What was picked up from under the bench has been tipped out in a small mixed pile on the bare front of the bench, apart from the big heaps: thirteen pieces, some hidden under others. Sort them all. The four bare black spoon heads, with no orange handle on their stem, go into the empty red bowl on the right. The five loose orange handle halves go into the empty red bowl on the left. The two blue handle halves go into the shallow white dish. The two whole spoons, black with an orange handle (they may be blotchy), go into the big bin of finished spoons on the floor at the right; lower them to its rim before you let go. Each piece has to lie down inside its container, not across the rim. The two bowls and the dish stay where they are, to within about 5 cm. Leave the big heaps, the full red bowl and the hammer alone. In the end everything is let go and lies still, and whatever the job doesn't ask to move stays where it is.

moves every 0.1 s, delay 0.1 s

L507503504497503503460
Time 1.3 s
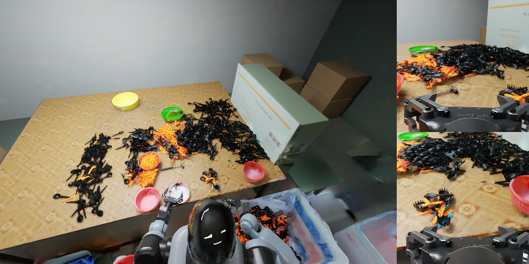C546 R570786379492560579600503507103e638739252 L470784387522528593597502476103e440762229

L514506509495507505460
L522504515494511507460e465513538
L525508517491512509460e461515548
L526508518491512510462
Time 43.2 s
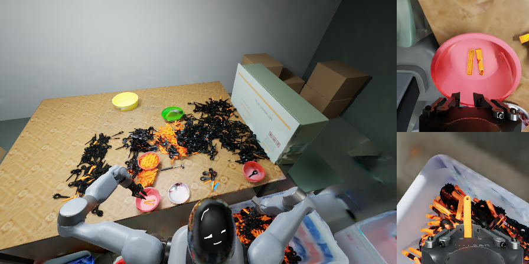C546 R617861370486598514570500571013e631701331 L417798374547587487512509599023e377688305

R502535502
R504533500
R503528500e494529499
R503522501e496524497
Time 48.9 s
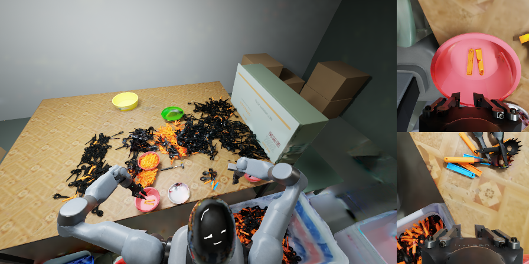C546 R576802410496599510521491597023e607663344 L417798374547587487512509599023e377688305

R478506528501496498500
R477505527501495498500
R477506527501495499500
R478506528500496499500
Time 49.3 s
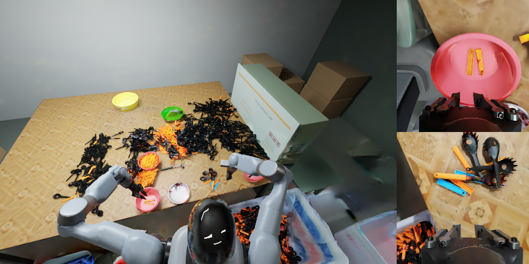C546 R565804421497599510514490599023e596669351 L417798374547587487512509599023e377688305

R479506527500496498500
R478505528501496498500
R480505525501496499500e483523511
R483504522501497499500e488523508
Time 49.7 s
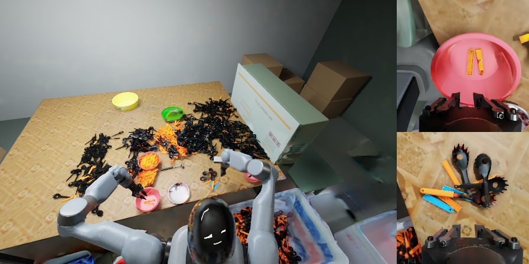C546 R556806430499600510507491599023e586676357 L417798374547587487512509599023e377688305

R487504518501499499500
R492502511
R495501509500499500500
R495501509500499500500e498513502
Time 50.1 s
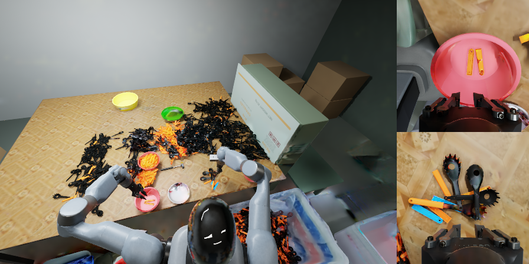C546 R551808435499600510505490599023e582682359 L417798374547587487512509599023e377688305

R494502510501499499500e499514502
R494502507
R496501506500499500500
R496501506
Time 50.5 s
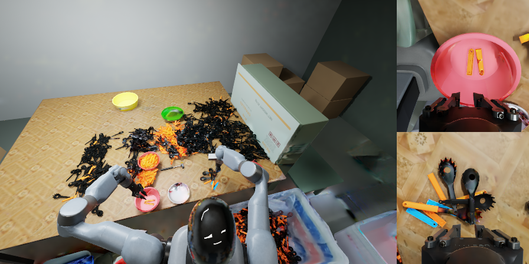C546 R549808438500599510503490599023e580686360 L417798374547587487512509599023e377688305

R496501506
R496502506500499499500e499512501
R498501504e503511500
R498501501
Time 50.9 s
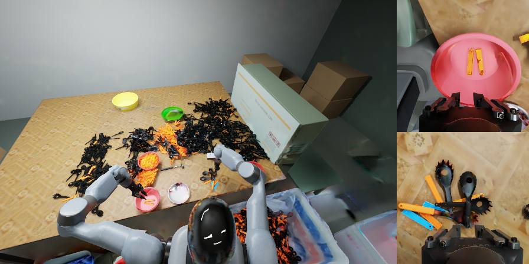C546 R546809440500600510501490599023e579689360 L417798374547587487512509599023e377688305

R503500501
R502500501
R502500500
hold
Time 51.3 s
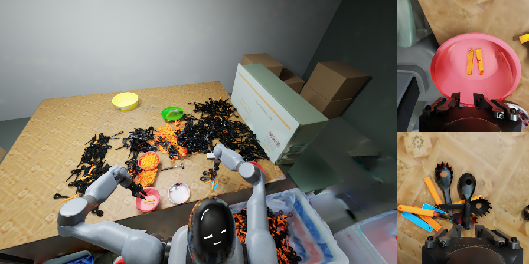C546 R547809440500599510501490599023e579690360 L417798374547587487512509599023e377688305

hold
hold
hold
R501511501
R502520503
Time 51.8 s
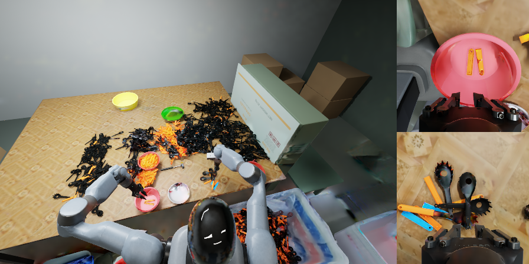C546 R547810440500599510502490599023e579691360 L417798374547587487512509599023e377688305

R501519502
R501514502
R501511504e502516499
R500512502e502518499
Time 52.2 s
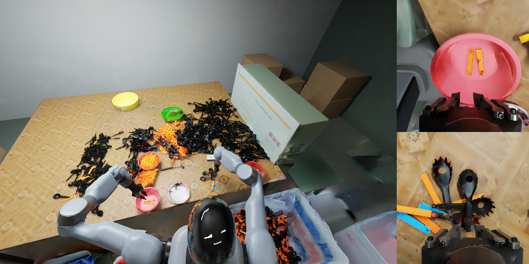C546 R548817441501599511501489599023e578697360 L417798374547587487512509599023e377688305

R498511500
R500507502
R499506502
R498507501
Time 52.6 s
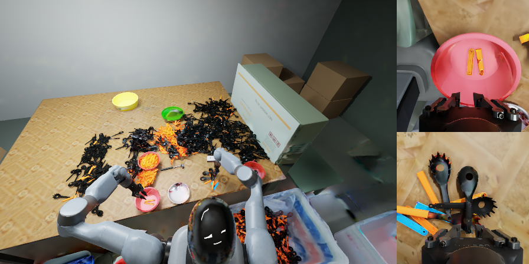C546 R548820441500599510502490599023e578701360 L417798374547587487512509599023e377688305

R499508501
R499507501e502511499
R499503501e503508499
R498502499
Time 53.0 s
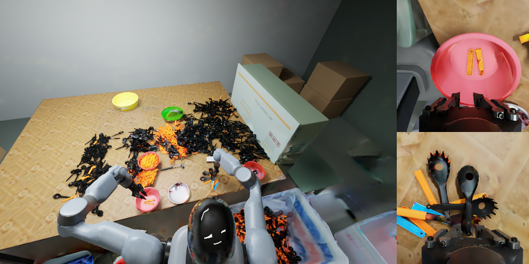C546 R548822442501599511501489599023e577704360 L417798374547587487512509599023e377688305

R500502499
hold
hold
R499501499
R499501499
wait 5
R500501499500500500477
R500501499500500500477
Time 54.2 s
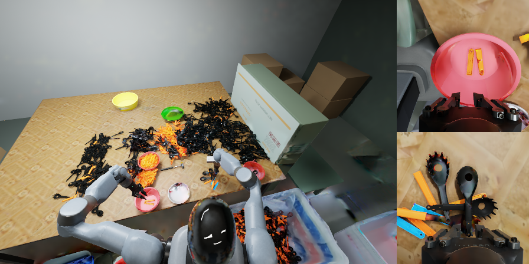C546 R548822442500599510502490599016e578705360 L417798374547587487512509599023e377688305

R500501499500500500485
R501500500500500500493
R501500500500500500493
R501500500500500500493
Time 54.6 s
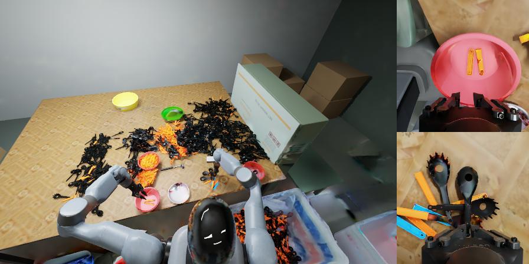C546 R547822441500599510502490599008e578704360 L417798374547587487512509599023e377688305

R501493500
R500486500
R500473500
R500463502
R500463502
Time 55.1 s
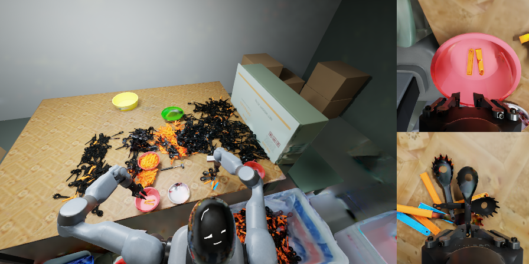C546 R548815440500600509502491600008e581699360 L417798374547587487512509599023e377688305

R498468500e514483497
R498482500e510493498
R497492502
R499496502
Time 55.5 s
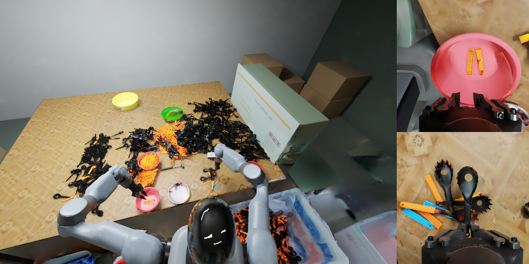C546 R548808440500600510502490600008e585694359 L417798374547587487512509599023e377688305

R500496502
R500496502
R500496502
R500497502
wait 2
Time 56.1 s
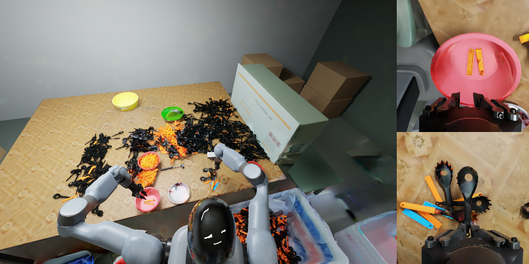C546 R548807440500600510501490600008e587693359 L417798374547587487512509599023e377688305

hold
R514496499501504500493
R527493498501507500493
R535491497501508501493
R533491496500507502493
R531492496500507501493
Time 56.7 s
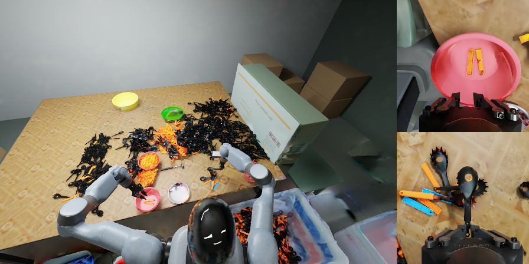C546 R562803439500599511514489598008e596691356 L417798374547587487512509599023e377688305

R531492496500507501493
R531492496501507501493
R532492497501508501493
R531492496501508501493
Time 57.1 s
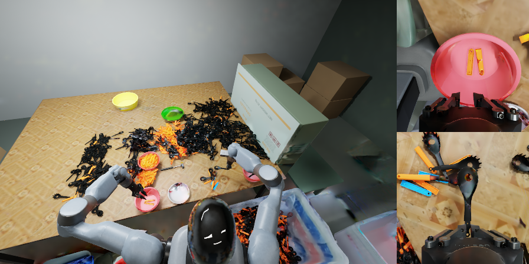C546 R574800438500599511523489597008e603688352 L417798374547587487512509599023e377688305

R532493496501508501493
R532493497500507501493
R532494497500507501493
R534495497501508501493
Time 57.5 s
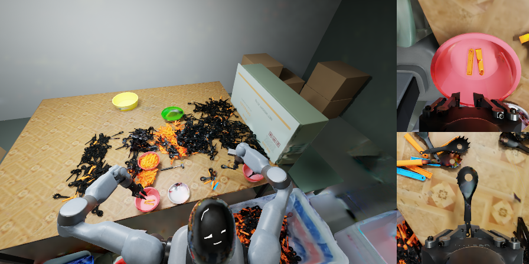C546 R587797437500599512534489594008e611687348 L417798374547587487512509599023e377688305

R535496496501508501493
R534497496500507501493e510494492
R534498497500508501493e508494493
R537498498501508500493
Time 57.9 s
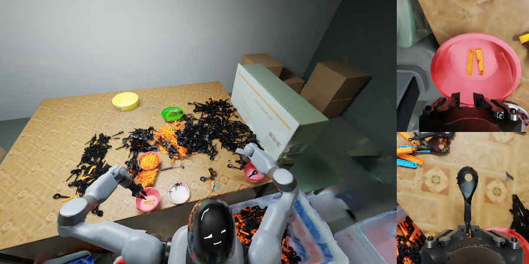C546 R601796436499599512544490589008e616686344 L417798374547587487512509599023e377688305

R537499497501508500493
R536499497501508501493
R535500497501508501493
R536501496500508501493
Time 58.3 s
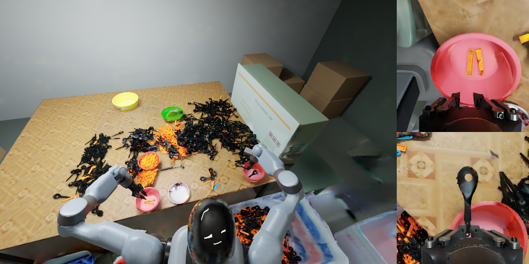C546 R615795435500599514554488583008e620686341 L417798374547587487512509599023e377688305

R535501495500508501493
R535501496500508501493
R534509496500508501493
R533516496501508501493e501510500
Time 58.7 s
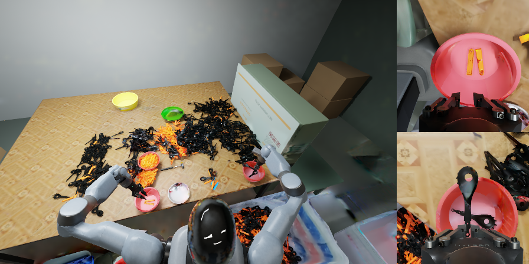C546 R629795434500599514563490577008e623688339 L417798374547587487512509599023e377688305

R530517495500508501493e500510501
R523523497500505499493
R510528500500503500493
R502529499
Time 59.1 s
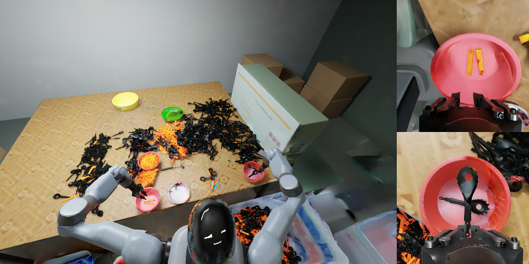C546 R637805433500599514570490571008e622693340 L417798374547587487512509599023e377688305

R503522500501502500493
R504511501
R501510499
R501511500
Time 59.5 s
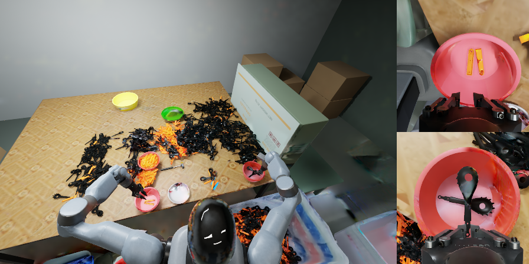C546 R638810433500599514571490570008e621698341 L417798374547587487512509599023e377688305

R500513500
R500510501
R500508501
R500508501
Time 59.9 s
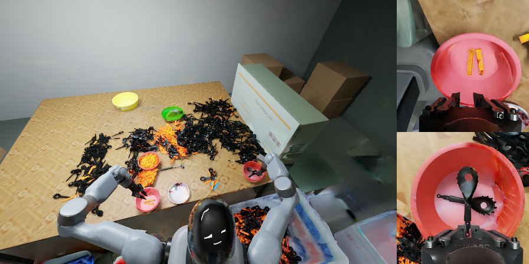C546 R638814433500599514571490570008e620701342 L417798374547587487512509599023e377688305

R499509501
R500508501
R500505501
hold
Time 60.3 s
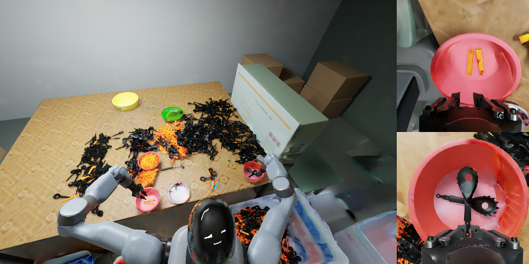C546 R638817432500599514571490570008e619703342 L417798374547587487512509599023e377688305

hold
hold
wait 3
R500500500500500500517
R500500500500500500517
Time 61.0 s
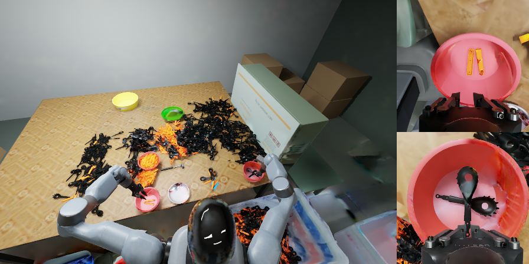C546 R638817433500599514571490570010e619703342 L417798374547587487512509599023e377688305

R500500500500500500514
R500500500500500500505
hold
hold
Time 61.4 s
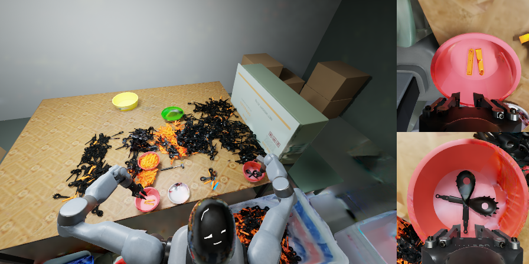C546 R638817433500599514571490570024e619702342 L417798374547587487512509599023e377688305

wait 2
R500486500
R500473500
R497458501500502500500
R491454499500505501500
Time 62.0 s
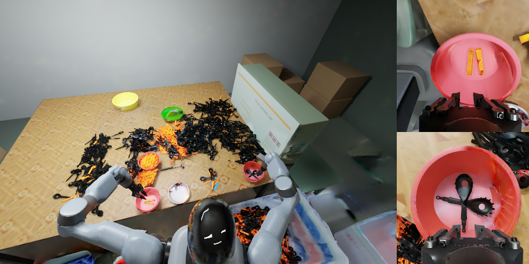C546 R638808433501599515572489568024e621697341 L417798374547587487512509599023e377688305

R477465500500506502500
R469478500501507502500
R468488499500505501500
R468495499500506501500
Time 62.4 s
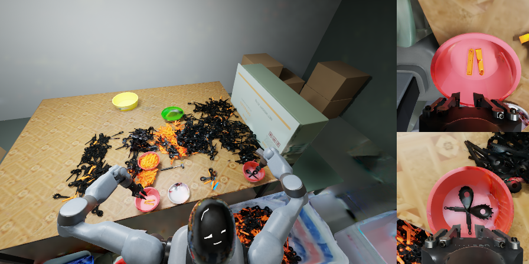C546 R628797433501599515579490561024e623687339 L417798374547587487512509599023e377688305

R465501500501507502500e483471511
R469504497500505500500
R472504497500505499500
R468505497499507501500
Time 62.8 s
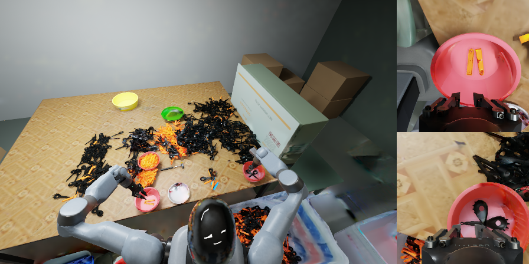C546 R615798434499598518585491551024e618679342 L417798374547587487512509599023e377688305

R469505497499506500500e477482513
R471504498500506500500
R469505497500506501500
R470505497500506501500e481490509
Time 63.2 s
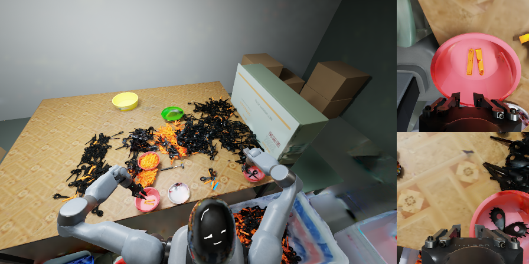C546 R601800434499598518590493542024e610674346 L417798374547587487512509599023e377688305

R469505498500506500500e480491509
R468504499500507500500
R468504498500506501500
R467505498500506501500
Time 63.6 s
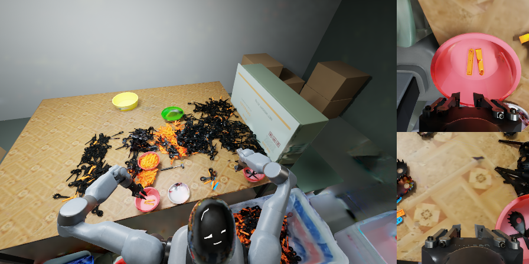C546 R588801434500598519594493532024e603671349 L417798374547587487512509599023e377688305

R465507497500507501500e477495510
R466506497500506502500e474494510
R471504499500505500500
R471504500500507500500
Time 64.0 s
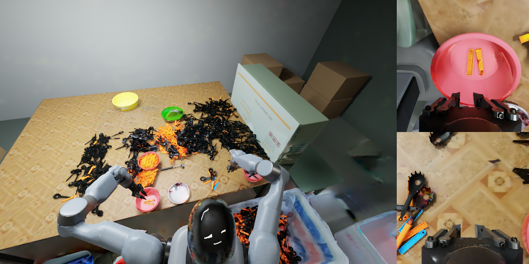C546 R575803434501598520597495522024e595671352 L417798374547587487512509599023e377688305

R467505499501506501500
R467506498501506501500
R467506498500507502500e498514505
R467506499500506502500e503519504
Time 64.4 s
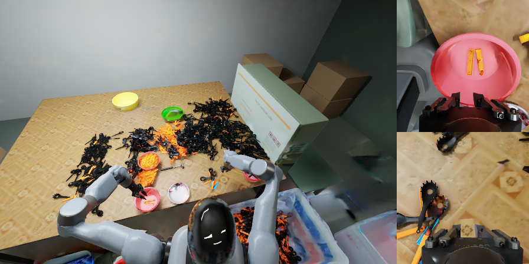C546 R561805434501598521599496512024e590673355 L417798374547587487512509599023e377688305

R468506499500506502500
R471504501500506501500
R473503501501505501500e503520503
R481503501501504501500e511524501
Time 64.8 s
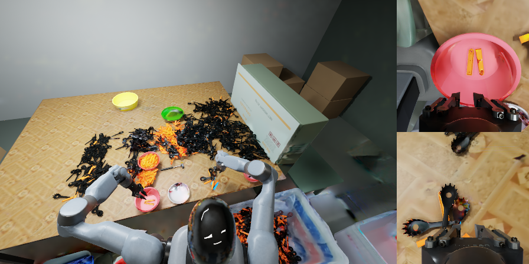C546 R549806434502597522600497503024e589678356 L417798374547587487512509599023e377688305

R489504498500503502500
R490502500500502501500
R490501501e506517500
R489501500500502501500e509522499
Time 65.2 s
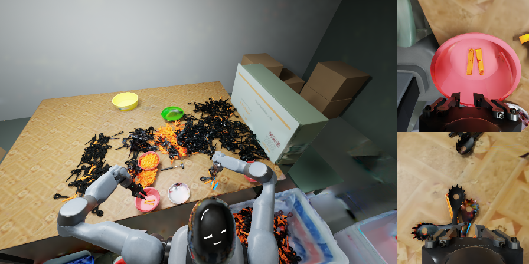C546 R544807434502597522600498500024e591684357 L417798374547587487512509599023e377688305

R491503498500503502500
R493501500
R492501500500501500500e504516499
R492501500e506521499
